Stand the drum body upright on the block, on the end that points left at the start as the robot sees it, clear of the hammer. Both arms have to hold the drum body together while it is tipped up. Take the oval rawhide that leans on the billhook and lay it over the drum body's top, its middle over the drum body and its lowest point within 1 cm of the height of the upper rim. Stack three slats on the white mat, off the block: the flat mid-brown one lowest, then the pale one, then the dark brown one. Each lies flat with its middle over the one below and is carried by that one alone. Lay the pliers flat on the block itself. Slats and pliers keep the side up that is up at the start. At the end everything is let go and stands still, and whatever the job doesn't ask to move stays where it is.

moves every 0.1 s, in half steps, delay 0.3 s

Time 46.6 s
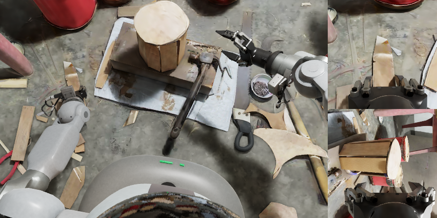C576 R539724360428542555466409525095e627650244 L405816350475579556594507532049e406709232

L502482500
L500460500
L494444499
L497448505
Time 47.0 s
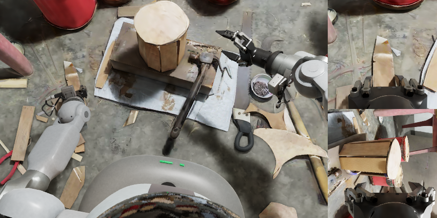C576 R539724360428542555466409525095e627650244 L405815350475579556594507532049e405709232

L499462504
L498482500
L496494501
L496500499
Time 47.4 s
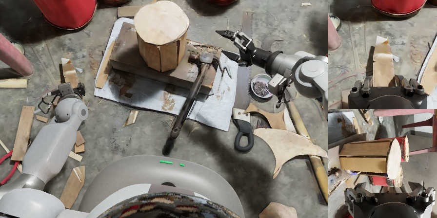C576 R539724360428542555466409525095e627650244 L405807350475579556594507532049e403707229

L496500499
L496498499
L496498499
L496500499
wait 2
L509500492500506500490
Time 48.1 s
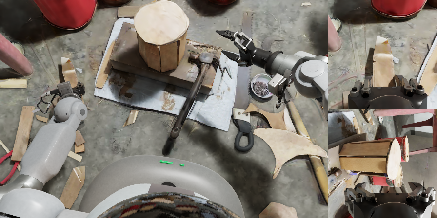C576 R539724360428542555466409525095e627650244 L405805350475579556594507532049e402707228

L520500486500510500490
L542498474500520500490
L560496464500528500490
L547498471500520500490
L550496472502520500490
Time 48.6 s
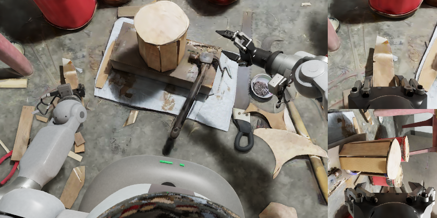C576 R539724360428542555466409525095e627650244 L407805348478579557596507527049e400706227

L559494468502526500490
L558500460500526500490
L561498466500528500490
L565496467500532500490
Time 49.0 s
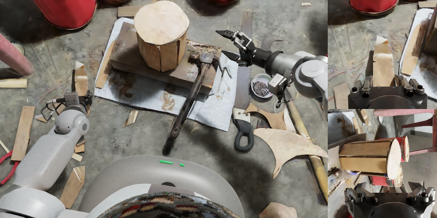C576 R539724360428542555466409525095e627650244 L417804342487579561599507511049e396702222

L552496474500524498490
L553498478500526498490
L563498480502536500490
L567500479500540500490
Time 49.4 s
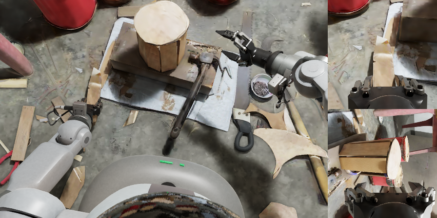C576 R539724360428542555466409525095e627650244 L429804335500579562599507491049e390698221

L564502484500538500490
L560498495502538500490
L560500495502538500490
L553502500500538500490
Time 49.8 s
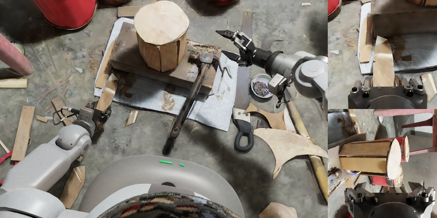C576 R539724360428542555466409525095e627650244 L441804330515579560594507467049e385694224

L555502502500538500490
L550500507502538502490
L551502502500538500490
L548504507500538500490
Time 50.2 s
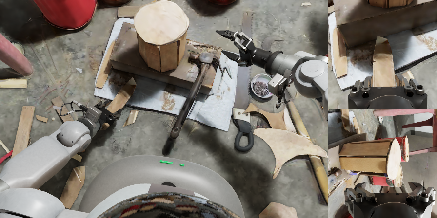C576 R539724360428542555466409525095e627650244 L453804329532579553581506442049e383692231

L547504511502538500490
L545504512500538500490
L545506512500538502490
L544504516502538502490e526512548
